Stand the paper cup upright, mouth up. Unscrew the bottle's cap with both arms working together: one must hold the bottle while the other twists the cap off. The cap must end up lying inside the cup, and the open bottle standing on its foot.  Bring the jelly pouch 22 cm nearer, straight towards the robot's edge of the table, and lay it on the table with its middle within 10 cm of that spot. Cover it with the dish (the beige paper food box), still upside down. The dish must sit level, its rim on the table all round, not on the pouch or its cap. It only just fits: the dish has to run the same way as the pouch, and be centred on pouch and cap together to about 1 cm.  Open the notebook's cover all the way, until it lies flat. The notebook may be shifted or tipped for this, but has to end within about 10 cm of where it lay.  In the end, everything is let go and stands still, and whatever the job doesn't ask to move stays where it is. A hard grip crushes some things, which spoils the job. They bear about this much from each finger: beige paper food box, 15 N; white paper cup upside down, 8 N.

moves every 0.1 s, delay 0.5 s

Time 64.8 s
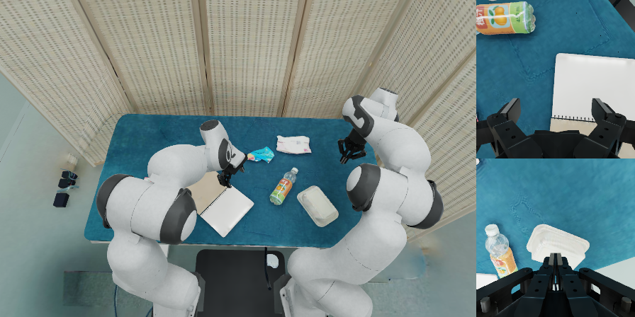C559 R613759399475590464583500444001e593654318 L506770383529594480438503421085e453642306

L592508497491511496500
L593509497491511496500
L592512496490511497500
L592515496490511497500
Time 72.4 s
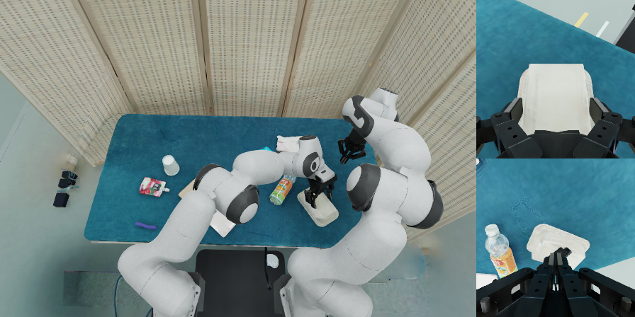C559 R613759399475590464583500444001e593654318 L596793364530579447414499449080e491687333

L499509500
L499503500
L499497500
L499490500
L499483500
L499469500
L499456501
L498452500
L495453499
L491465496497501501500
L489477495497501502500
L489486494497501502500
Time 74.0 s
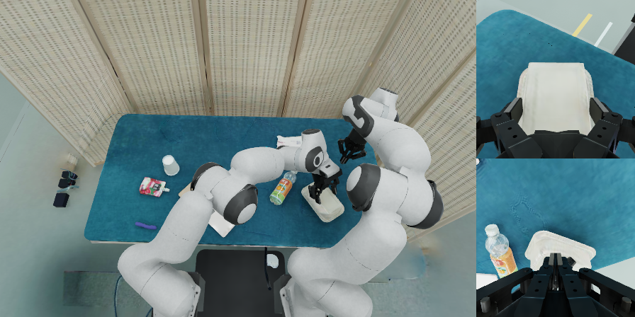C559 R613759399475590464583500444001e593654318 L598781366533580449415502448080e490683332

L492488496497501501500
L492488496497501501500
L492488496497501501500
L492488496497502501500
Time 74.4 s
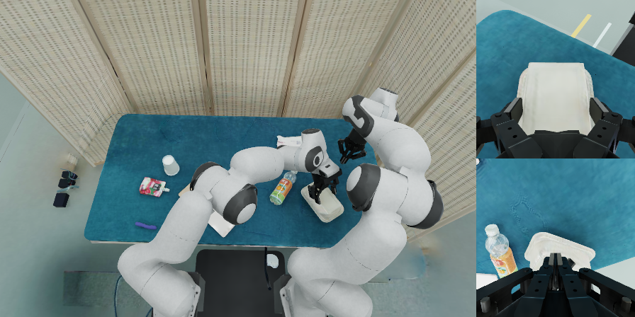C559 R613759399475590464583500444001e593654318 L598781365532580449414501448080e489682332

L492488495497502501500
L493489497
L495490497
L495491497
L495491497
L495491497
L495491497
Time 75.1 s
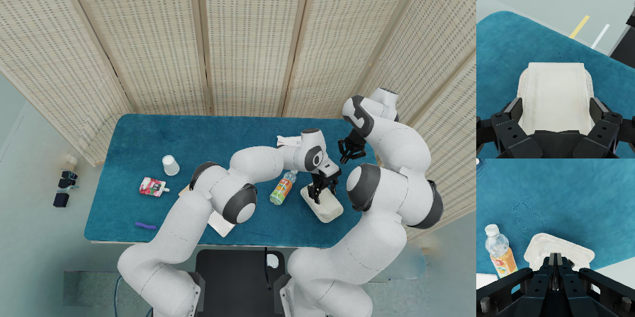C559 R613759399475590464583500444001e593654318 L597781365531579448414500449080e489682332

L495492497
L496492498
L497495499
L497497499
L498498498
L498499498
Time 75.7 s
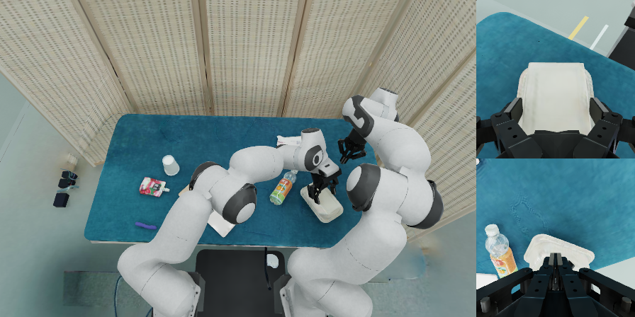C559 R613759399475590464583500444001e593654318 L597780365531579447414500449080e489681332

L498499498
L498498499
L498498499
L497489499
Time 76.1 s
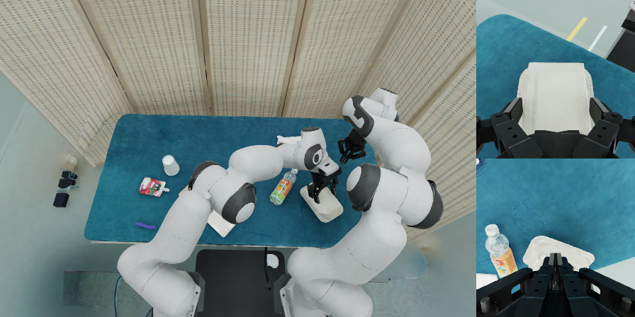C559 R613759399475590464583500444001e593654318 L596779365531579447414499450080e488680332

L496479499500499500500
L488460500500496500500
L480443501500494500500
L460432502500492501500
L444428502500490501500
L426435502500489501500
L415444501500489501500
L407456499500489501500
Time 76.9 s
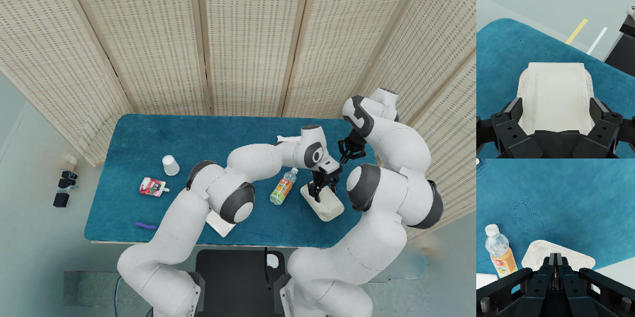C559 R613759399475590464583500444001e593654318 L595771365532579448415500447080e485675330

L404465498500490501500
L402473498501490500500
L402477499501490500500
L403480500501490499500
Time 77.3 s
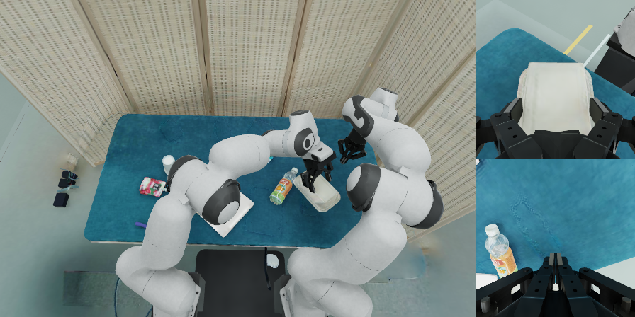C559 R613759399475590464583500444001e593654318 L580750369538579451421500439080e473659323

L404482501501490499500
L405485501502491498500
L407488502502491498500
L408491502502491498500
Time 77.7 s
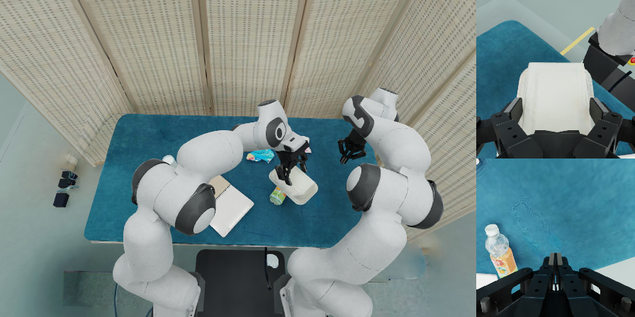C559 R613759399475590464583500444001e593654318 L552741372541579455428498430080e459646312

L409493503502490498500
L409497503502491498500
L408500504502491499500
L408503504502492499500
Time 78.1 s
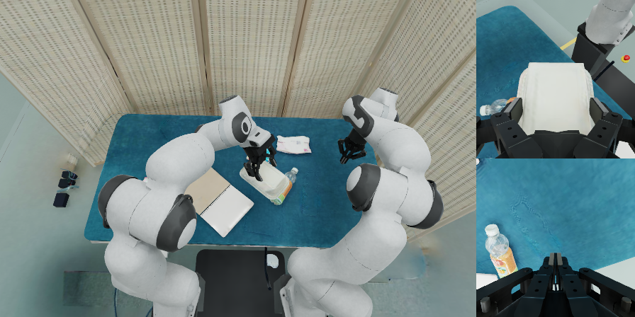C559 R613759399475590464583500444001e593654318 L522737375545579459436497423080e450639300

L409506505501492499500
L409509506501492500500
L410512507501492500500
L411516508501493500500
